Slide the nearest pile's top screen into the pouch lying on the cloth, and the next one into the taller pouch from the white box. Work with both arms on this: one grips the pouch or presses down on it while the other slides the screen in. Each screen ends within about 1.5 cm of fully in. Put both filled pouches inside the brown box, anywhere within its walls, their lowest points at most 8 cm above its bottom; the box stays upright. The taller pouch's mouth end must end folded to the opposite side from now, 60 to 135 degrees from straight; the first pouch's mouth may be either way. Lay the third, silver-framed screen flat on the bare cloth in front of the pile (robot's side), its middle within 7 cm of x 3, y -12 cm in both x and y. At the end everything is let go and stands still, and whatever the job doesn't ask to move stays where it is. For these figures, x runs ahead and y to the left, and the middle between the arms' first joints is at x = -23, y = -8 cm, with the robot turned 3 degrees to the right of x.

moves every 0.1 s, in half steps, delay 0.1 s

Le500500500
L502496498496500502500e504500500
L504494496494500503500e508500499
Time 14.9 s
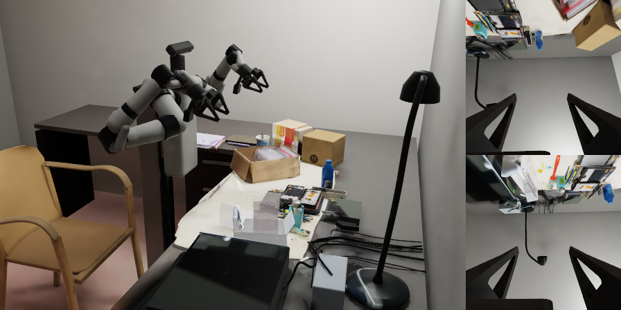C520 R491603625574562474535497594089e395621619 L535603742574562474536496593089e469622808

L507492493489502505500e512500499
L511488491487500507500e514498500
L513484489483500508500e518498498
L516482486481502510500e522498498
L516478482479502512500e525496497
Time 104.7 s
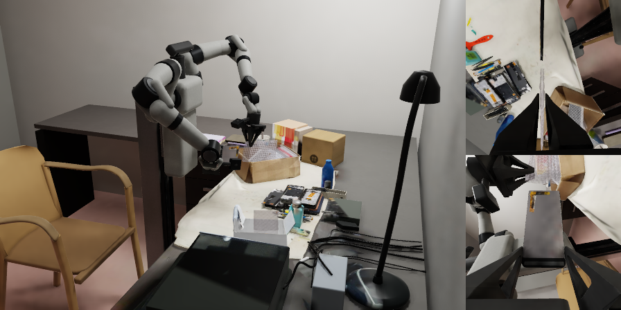C520 R481653667504512599488599489072e430579610 L516656700488599488432500574010e499560778

R511498513
R507498511
R503496506
R502496502
R502496502
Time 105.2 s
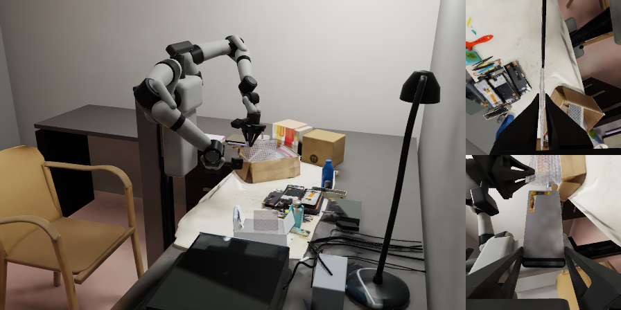C520 R482653669503512599488599489072e431579609 L516656700488599488432500574010e499560778

R502496504
R502496504
R502498502
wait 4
R504500504
R509500507
R511502509
R511504507
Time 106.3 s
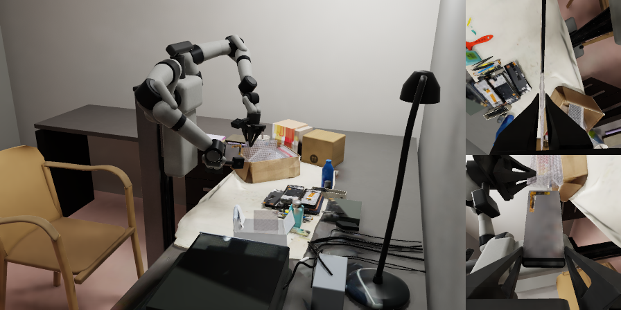C520 R484653670503511599488599489072e432580609 L516656700488599488432500574010e499560778

R508506503
R504504500
R502504496
R500504496
R500504496
R500504496
hold
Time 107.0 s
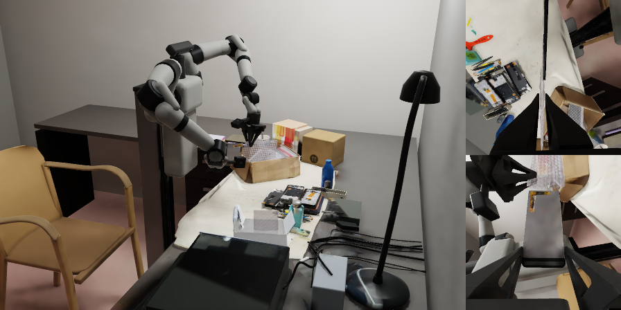C520 R485653671503511599488599489072e434580609 L516656700488599488432500574010e499560778

hold
hold
hold
R502500500
R504500500
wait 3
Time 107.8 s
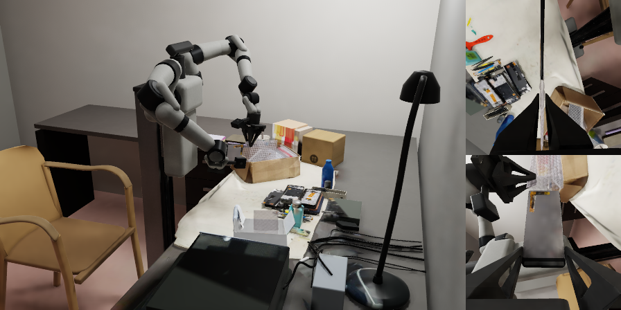C520 R485653671503511599488599489072e434581609 L516656700488599488432500574010e499560778

hold
R506500503
R509502507
R507502509
R507502509
R509502509
R509502507
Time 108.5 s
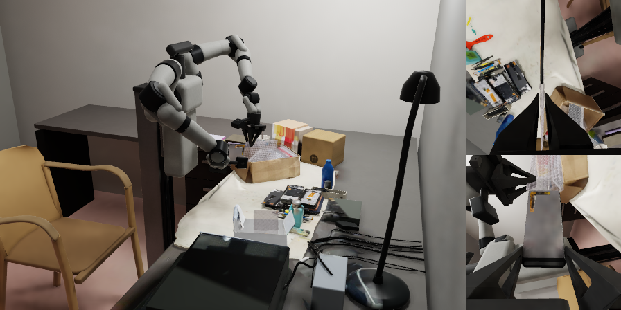C520 R487654673503511599488599489072e436582609 L517656700488599488432500573010e499560778

R507502509
R509504509
R509502509
R506502505
hold
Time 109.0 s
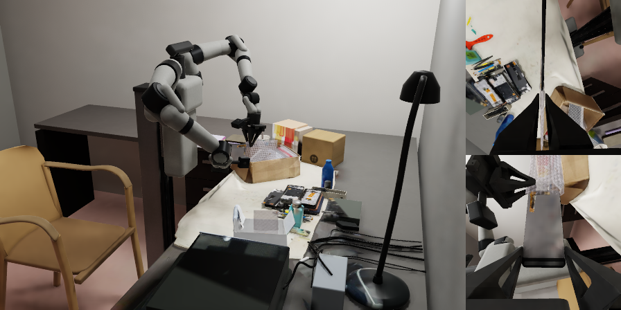C520 R489654675503511599488599490072e438583609 L517656700488599488432500573010e499560778

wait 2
R520504516
R538510534
R549510548
R545510547
R542510543
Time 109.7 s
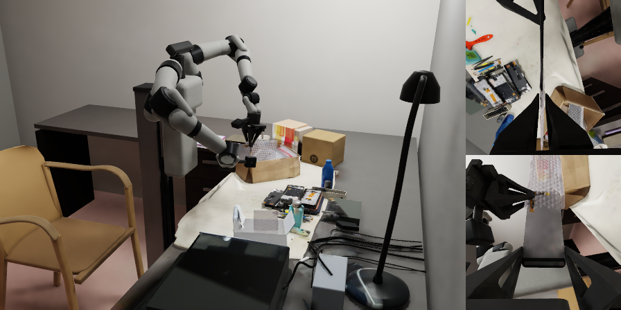C520 R498656682503511599488599489072e445587610 L517656700488599488432500573010e499560778

R534508536
R527508529
R514504518
R513504513
R515504514
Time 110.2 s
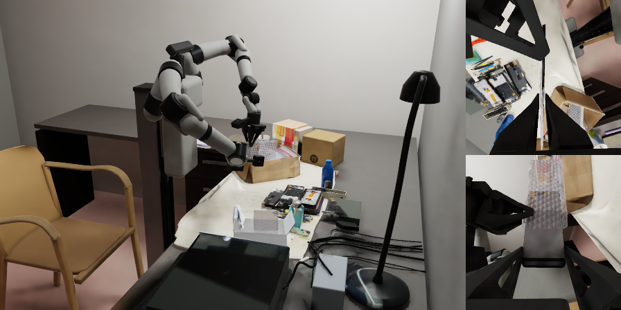C520 R504658688503511599488599489072e452592611 L517656700488599488432500573010e499560778

R514502516
R511502513
R509502509
R509502509
R511502509
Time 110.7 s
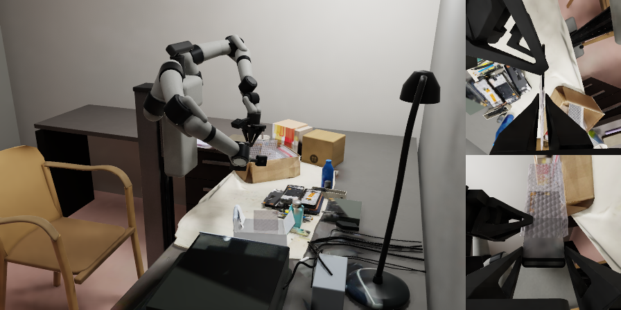C520 R507659691503511599488599489072e454593612 L517656700488599488432500573010e499560778

R511502509
R505502507
hold
hold
hold
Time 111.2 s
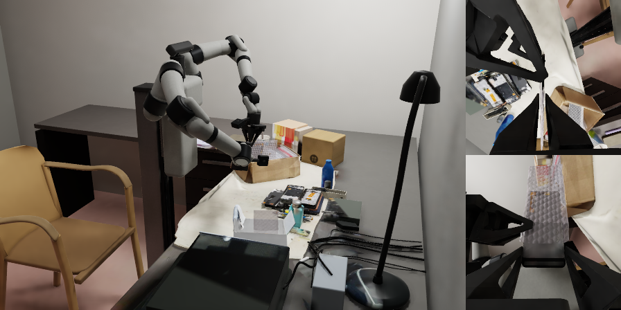C520 R508659692503511599488599489072e456594612 L517656700488599488432500573010e499560778

hold
L500500500500500500514
L500500500500500500509
L500500500500500502507
hold
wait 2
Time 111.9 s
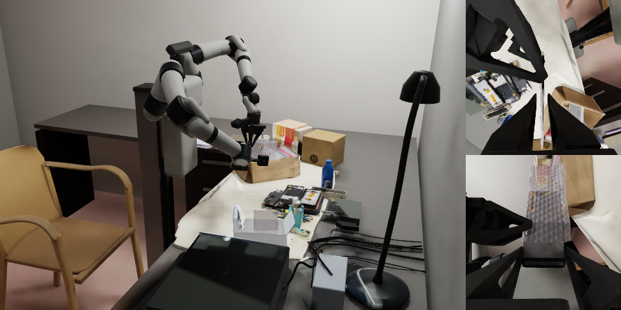C520 R508659692503511599488599489072e456594612 L516656700487598488432500574018e499560779

L514508516
L529516527
L538522538
L536524540
L521514525502500500482
L509506513502500500482
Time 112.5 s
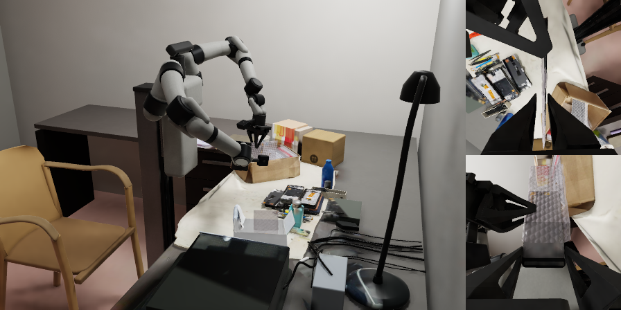C520 R508659692503512599488599489072e456594612 L523659706487598488432501574009e499561781

L502500504500500500491
L502502504500500500492
L502502504502500498492
hold
hold
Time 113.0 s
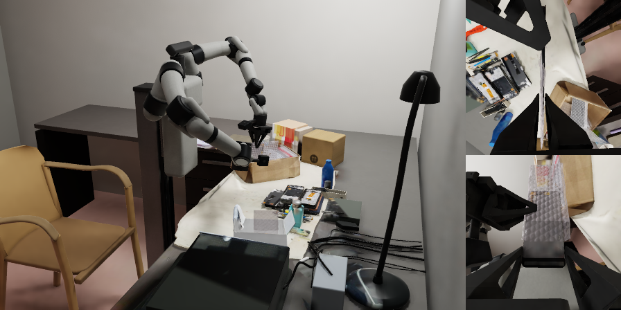C520 R508659692503512599488599489072e456594612 L523659706488598488433501574009e498562781

R500500500500500502517
R500500500500500502517
R500498502500500500515
hold
hold
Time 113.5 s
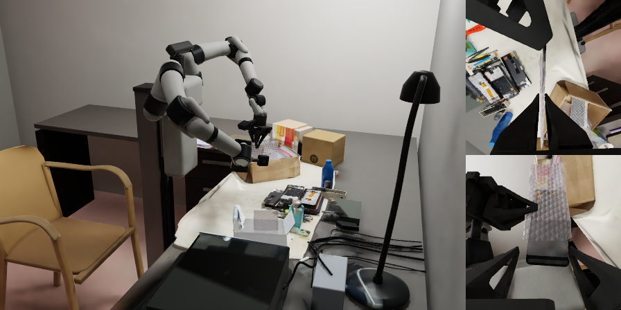C520 R508659692503511599487599489087e455594612 L523659706488599488433501574009e498562781

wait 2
R499496470
R499494439
R502496448
R508488467498502500484
R508476481500498500484
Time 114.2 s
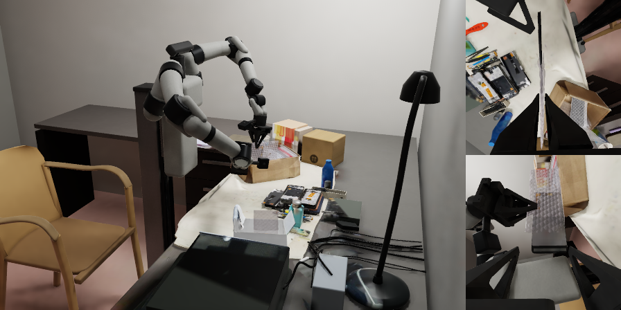C520 R507658685503511599486598489080e454592612 L523659706488599488433500574009e498562782

R515466494498498498463 L493484493489500513491
R518466504498500498473 L487470489477500524491
R516464516498500500460 L493468489475498523491
R516462522498498500473 L496476496482496518491
R508474517498498498485 L491482493488498515491
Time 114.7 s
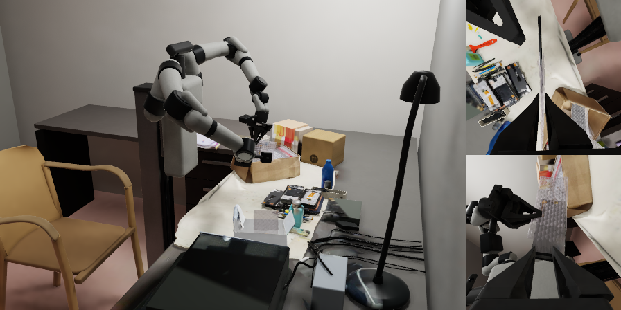C520 R512651685504513599486598488014e454589612 L521654705474593476433500574009e496563785

R501490506 L495482493491500511491
L497484494491500507491
L499486494491500507491
L499488494491500505491
L499486494491498505491
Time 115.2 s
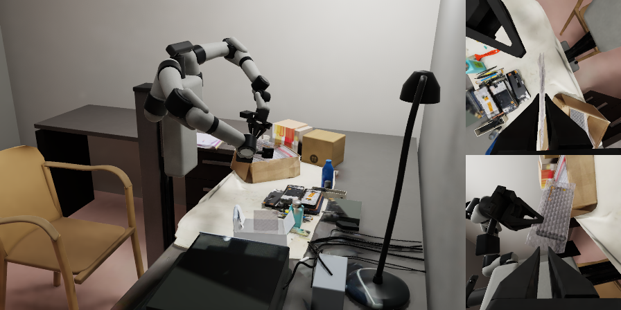C520 R512649686503513599487598488013e455588612 L519652704468590471433500574009e495563787

L497486494491498507491
L499486494493500505491
Re498510496 L500492496
Re498510498 L502494496
L502494496
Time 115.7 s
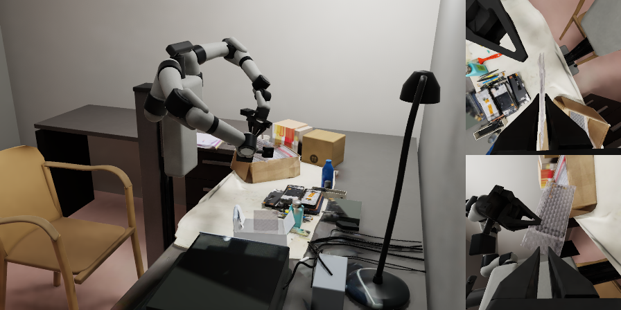C520 R513648687503513599489599487013e455588612 L519650703465588469433500574009e495564788

R496504498 L502496498
R496504498 L502496496
R498504500
R500500500
hold
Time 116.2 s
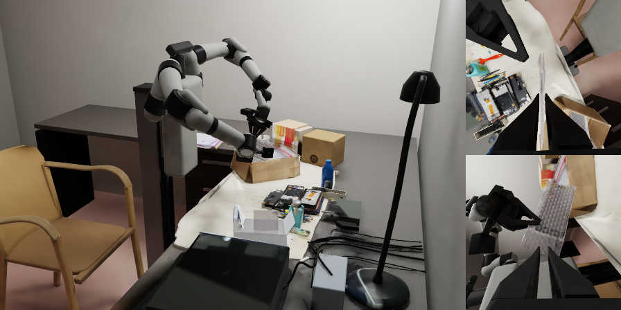C520 R512649687503513599487598488013e454588612 L519650703465588468433500574009e495564788

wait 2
R486500517
R472500531
R466502538
R474502531
R488498521
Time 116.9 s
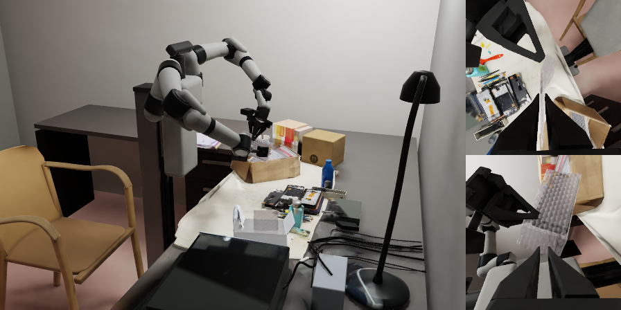C520 R506650694502512599487598488014e453588612 L519650703465588468433500574009e495564788

R496500518
R500504520
R498506522
R498504518
R502504516
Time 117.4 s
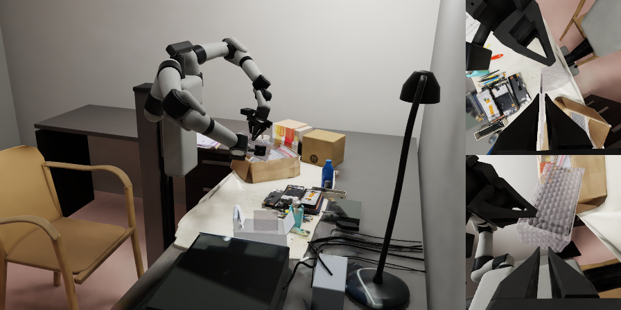C520 R505651697503513599488598487014e452589612 L519650703465588468433500574009e495564788

R502506516e508520499
R506506517e508522499
R506504515
R507504513
R509502509
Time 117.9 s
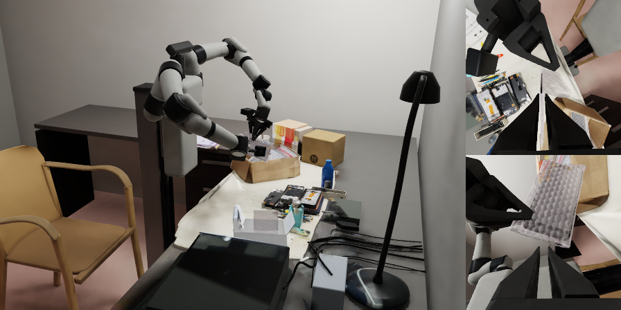C520 R505652700502513599487598487014e454592612 L519650703465588468433500574009e495564788

R505500507
R506500503
R506500501
R506500503
R506500503
R504500500
hold
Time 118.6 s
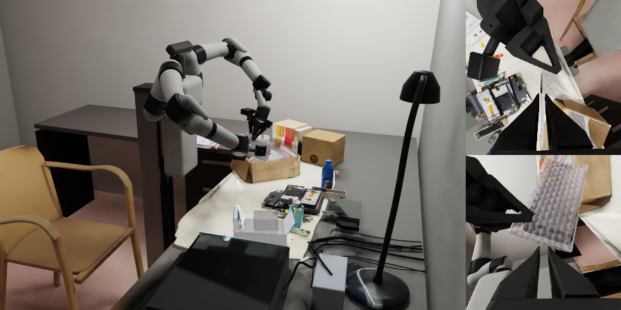C520 R506652701502513599487598487014e454592612 L519650703465588468433500574009e495564788

hold
R503492470500498498500
R504484442498498496500
R505484440496498496500
R509500455491496487509 L507484525495492506491
R515508470488492479509 L513470550492482513491
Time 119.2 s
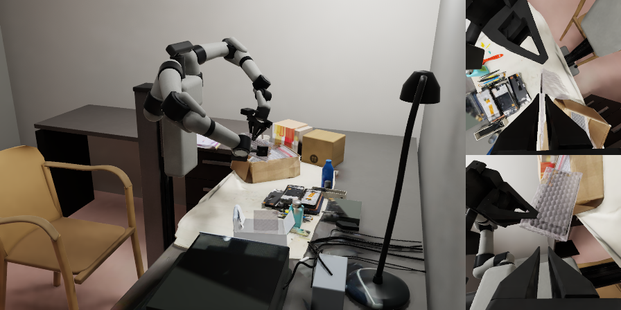C520 R507651692501515599493599485017e452590611 L518648703464587465432501573009e492564789

R515510475490492481505 L519472563494478513491
R521514474489492477508 L521478563492476513492
R525520471485490470508 L517480562488474517491
R527522471485488468512 L519490564488470519491
R525522473485486468508 L515500562490470521491
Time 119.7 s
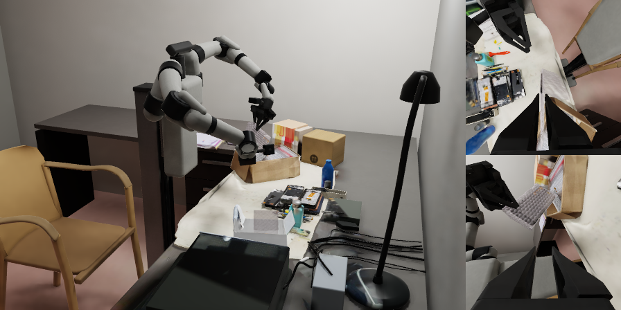C520 R513656684498528596518595473032e453589611 L524641718463577449418497557009e482563797

R527522473483486468511 L510506555490472521491
R527522473483486470508 L510508551490472521492
R527522475485486470512 L508510551490472521491
R527524477485486468508 L508510551490472521492
R527528479485486468511 L510510551488470521492
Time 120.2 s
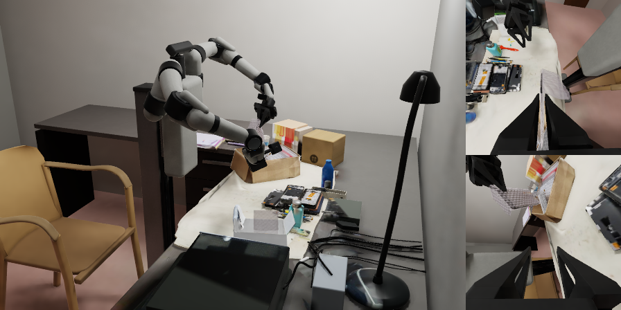C520 R521662676497543590547580463049e455590612 L528642730465565432407487535009e476565800

R524530481485488468508 L510510551488470521492
R524534485485488470511 L508512551490472521491
R522538486483486470508 L506510551490472521491
R525542489483486470510 L509508549488472521491
R525544493483488470506e506528499 L508510551488472521491
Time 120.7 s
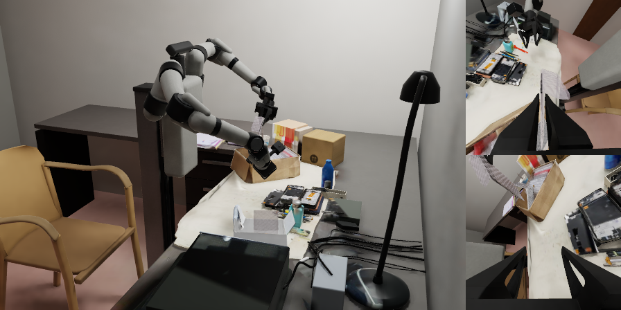C520 R529670672502556583572557460064e456593612 L532643741475550417404474513009e473566802

R523550496483488470509e506534501 L509510549488472521491
R522552500483488470506 L507510549488474521491
R521552508485486470509 L506510551488474521491
R524554505483486470507 L506510551488472521491
R520560504483486472509 L507512549488472521492
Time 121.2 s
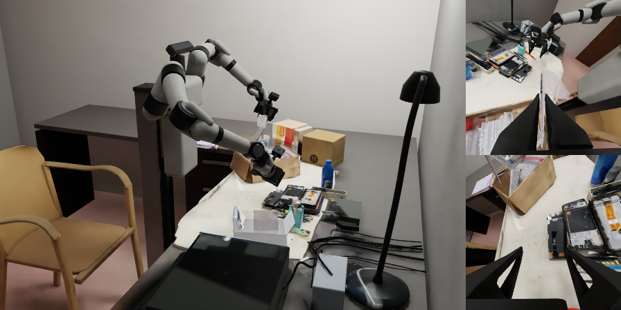C520 R537682671512566574589527462077e459600613 L535644753490537408409458494009e472567803

R519558508485486472506 L507512549490474521491
R509536509492492483500 L501508530494484515491
R505532507491494487507 L499508526494486513492
R510532501490492483507 L501506526492484513491
R509534505490492485500 L499510530494484515491
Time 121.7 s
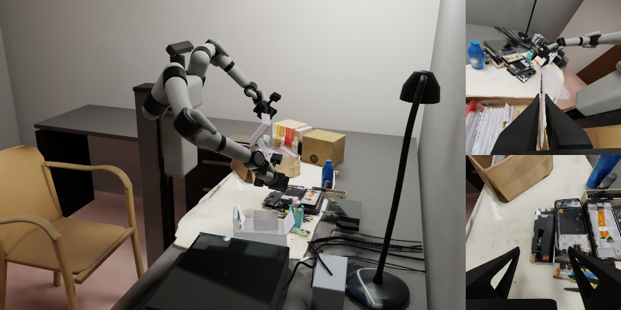C520 R542692671520571568594504467088e462605615 L538645761503529404417448482009e472567803

R501528506493494491500 L495510524494490513491
R497514506496496496500 L498506520495492509491
R496506502 L498506518497490510491
R494506499 L498506516497492510492
R494506499 L498506516497492510491
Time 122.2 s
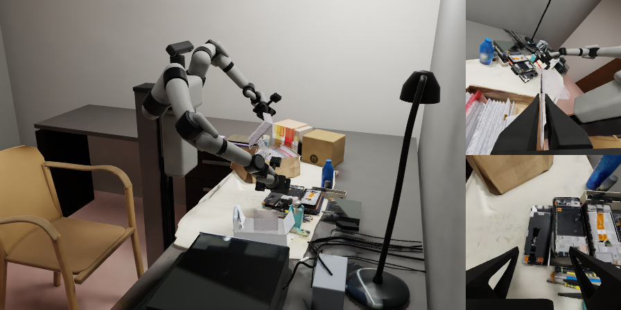C520 R543694672522571566595499469089e463608616 L540646765509526404422442477009e472568803

R494506499 L496506516495492509491
R496504500 L496506514495494508491
L496506516497494508491
L495506509497496508491
L493504505
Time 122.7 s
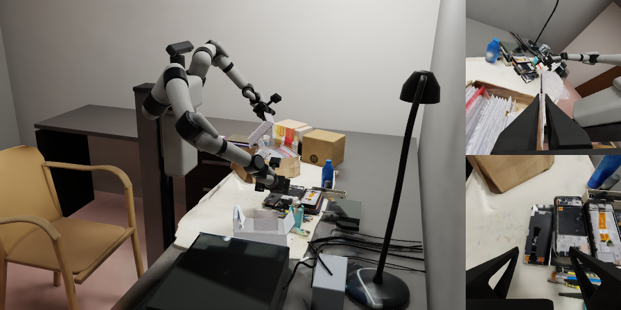C520 R542695672522572566595499470089e463608616 L541646768514523404426438474009e472568803

L492504503
L492504501
L492504501
L494504501
L496502502
hold
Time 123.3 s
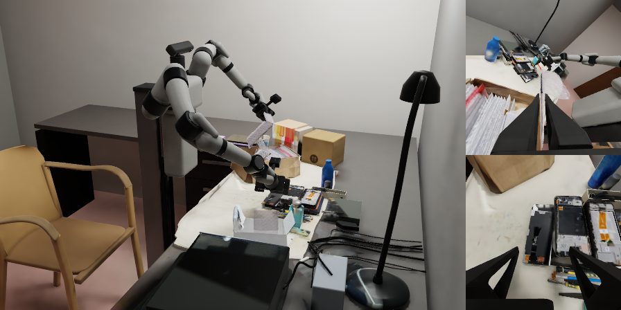C520 R542695672522572566595499470089e463608616 L540646768513523404427437475009e472568803

hold
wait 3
R498514514500506500470
R497530526500512502470
R492540537502516502460
R493536542504516502470
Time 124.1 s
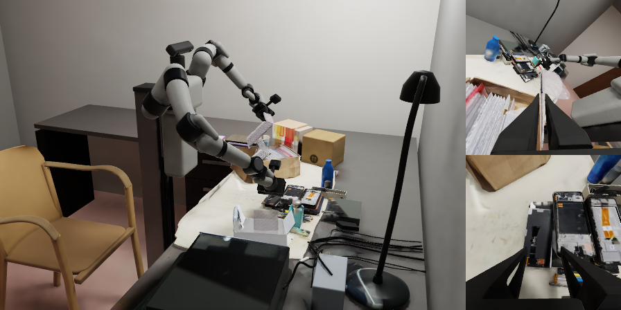C520 R542700674527573563593499463046e463611617 L540647768513523404427436475009e472568803

R495528530504510502479
R496524520502504502494
R501518506
R502518498
R495510491
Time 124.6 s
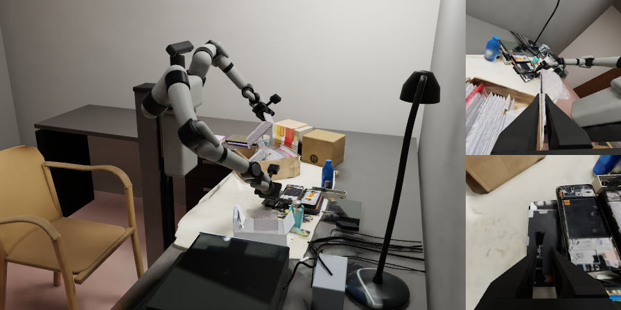C520 R542706679528572564591500459025e464615618 L540647768513523404427436475009e472568803

R486508482
R480508478
R475508471
R473508473
R473508471
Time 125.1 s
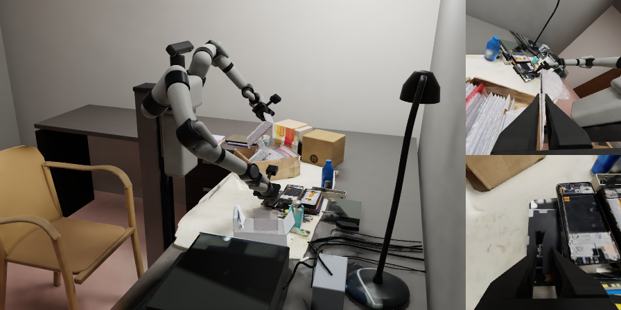C520 R539706676529571564591500459025e462614617 L540647768513523404427436475009e472568803

R480490478
R488474483
R493470471498500500540
R504464462500500498540
R501478470500502500540
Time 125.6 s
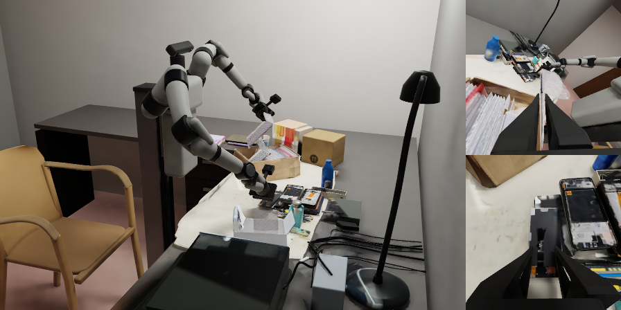C520 R535703670528572563591501459057e459611615 L540647768513523404427436475009e472568803

R503486488500502500532
R504490500500500498520
R506490501500500498508
R506490501
R506490501
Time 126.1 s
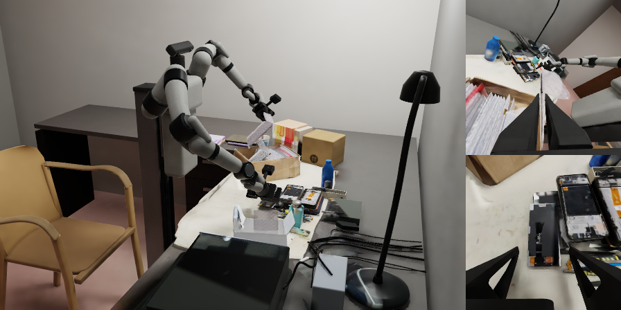C520 R535702669528572563591501459088e458609614 L540647768513523404427436475009e472568803

R504492500
R502496500
hold
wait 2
R499510494500500500496 L500530500
R495522489 L498560500
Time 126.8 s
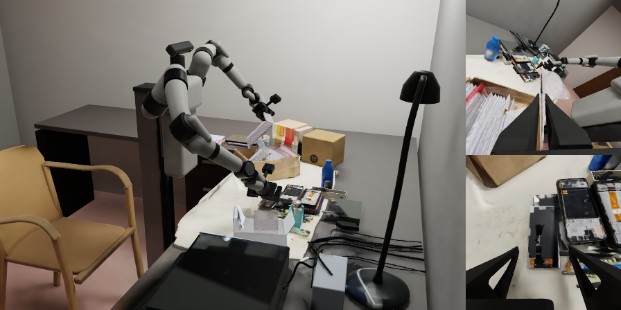C520 R535701669528572563591501459087e458609614 L540648770515523404427437474009e474569803

R493526489 L496568496
R489532495 L493558489
R492528501 L493548491
R496522504 L493540493
R497514508 L494530495
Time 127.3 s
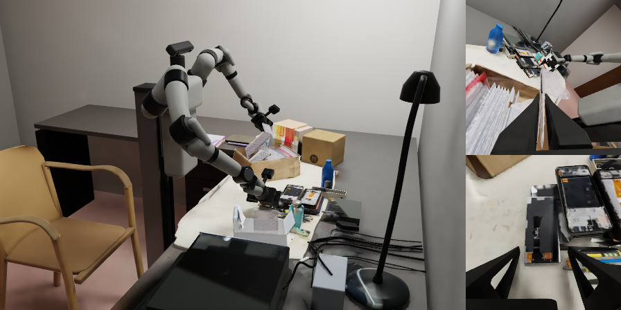C520 R535706667529572563591500458085e458611614 L538662769514523404428436474009e482575803

R497510506502500500484 L497522494
R500506504502500500484 L497520494
R498506502502500500493 L494520495
R498506504 L496516496
R498506504 L498514496
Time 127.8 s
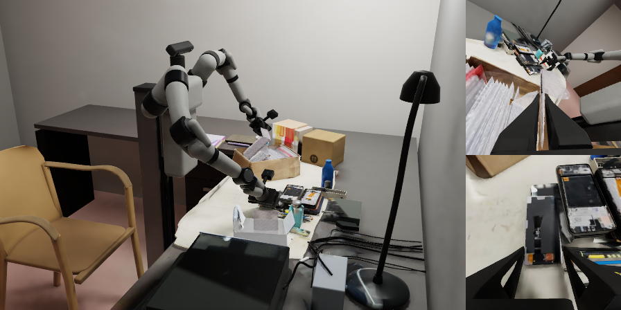C520 R535707667529572563591500458069e458612614 L536666768513522403428436475009e484578803

R498504502 L498516496
L498516498
L496518498
L498514498
R500502502500498500460 L498510498
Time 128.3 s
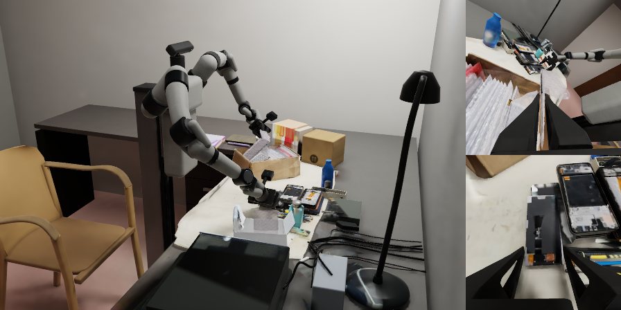C520 R535707667529572563591501458069e458613614 L535669767513522403428435476009e485580802

R500500502500498500460 L502506500
R498500502500500500460 L504504500
R498500500500500500460 L504504500
R498502500500500500460 L504504498
L504502498
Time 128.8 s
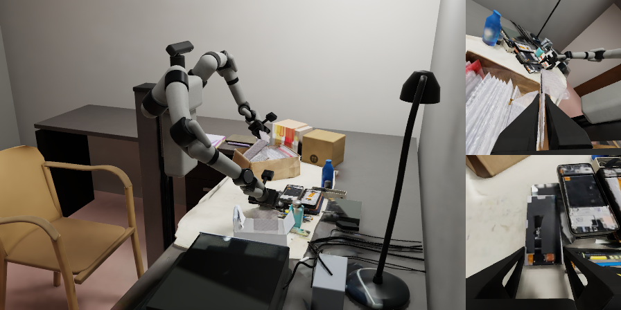C520 R535707667529572564591500458066e458613614 L535669767513522403428436475009e486580802

hold
hold
hold
L498506498
L496510498
L494514497
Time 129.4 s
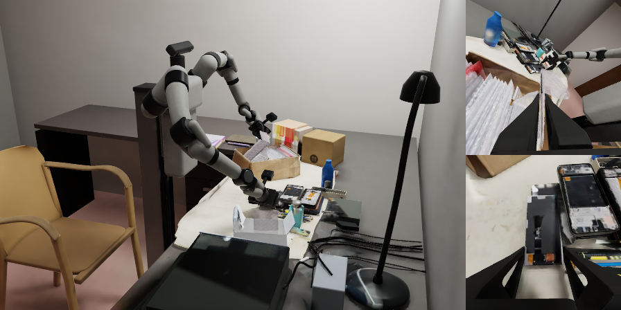C520 R535707667529571564591500458066e458613614 L535670767514523404427437475009e486580802

L494516499
L500500500500500500491
L500500500
L500498500
hold
R474488497 L500498502500500500516
R450476494 L498500502500500500516
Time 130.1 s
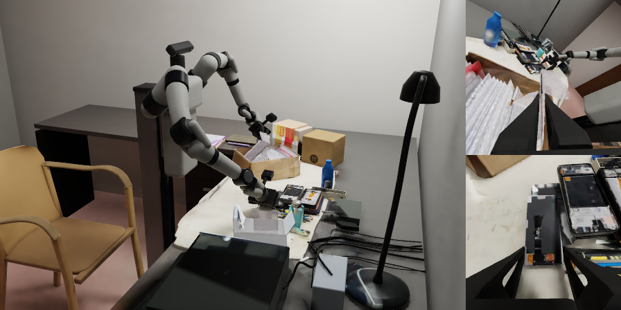C520 R534707668529571564591500458066e456612614 L536670767514522404426437475011e486581802

R431482490 L498500500500500500513
R439482483498506498490 L498500502
R443484492
R438494497 L495492524
R438500493498502496490 L491484547
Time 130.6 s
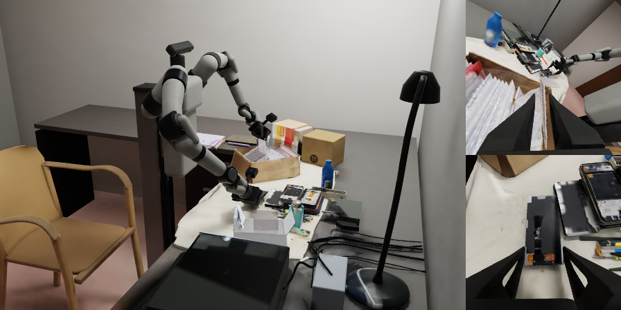C520 R515705668529571564590501457066e448606610 L535670767513522403426437475023e486581802

R455500493 L492484549
R455512493 L494482556
R452520497 L491478561
R460518500 L493486544
R480516500 L492478539502502500500
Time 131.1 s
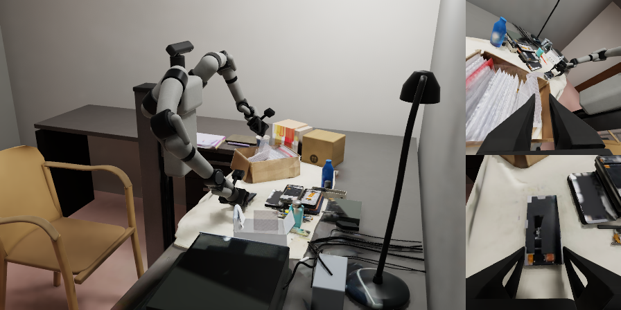C520 R503709668530571563590500457066e443605609 L533666782514524404426438474023e484579803

R502514500 L489464541500506498500
R506508497 L495442530503512492514
R504504498 L496432514505514489514
R508496501 L504432496503516488509
R508496501 L502460496501510494500
